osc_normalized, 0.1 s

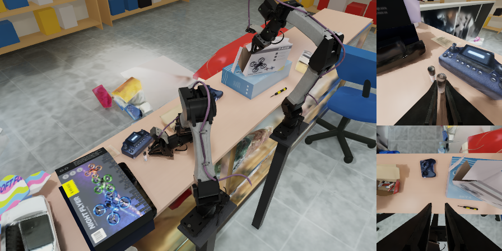R 275 -354 304, 47 2 -88, 0 -100 -2, 23. L 350 260 33, 57 71 -41, 78 -63 0, 13. Camera -289 714 857, 51 -55 -66, -73 -68 0

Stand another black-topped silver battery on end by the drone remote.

[0.000, 0.000, 0.000, 0.000, 0.000, 0.000, 0.48, -0.001, 0.003, -0.015, 0.007, 0.005, 0.003, 1.00]
